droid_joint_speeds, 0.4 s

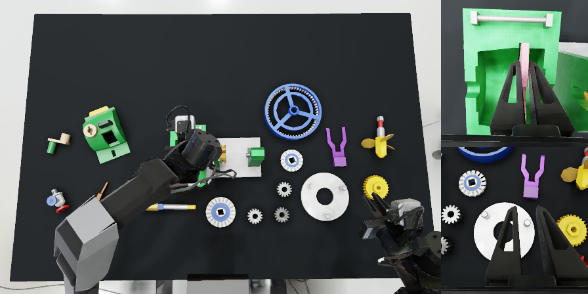R joints -15 50 -37 1 21 -8, 301 -332 194, 78 11 -62, 14 -99 0, 16. L joints -47 112 -110 41 37 -32, 431 79 117, 51 1 -86, 3 -100 0, 6. Camera 325 3 853, 14 0 -99, 0 -100 0

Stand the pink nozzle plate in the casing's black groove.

[0.00, 0.00, 0.00, 0.00, 0.00, 0.00, 0.82, 0.02, 0.00, 0.01, -0.01, -0.04, 0.02, 1.00]
